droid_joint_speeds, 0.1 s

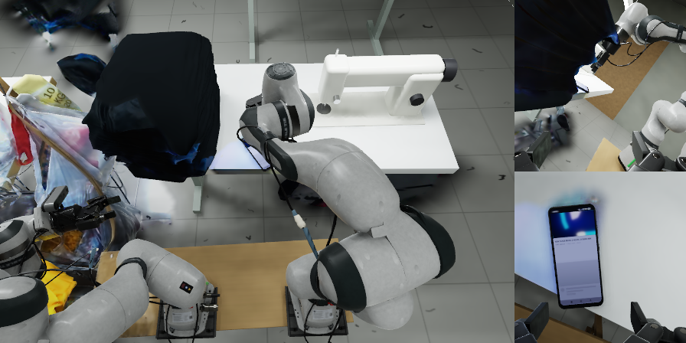R joints 15 -23 3 -137 0 118 -9, 423 -91 848, 8 1 -100, 44 -90 2, 89. L joints -28 -39 102 -134 -22 75 97, 213 406 836, 28 -96 -2, -79 -25 56, 89. Camera -149 -38 1696, 48 1 -88, -2 -100 -2

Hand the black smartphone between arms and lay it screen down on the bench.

[0.08, 0.33, 0.05, 0.29, 0.06, -0.15, -0.05, 0.00, -0.42, -0.37, 0.36, -0.06, 0.09, -0.09, 0.02, 0.00]
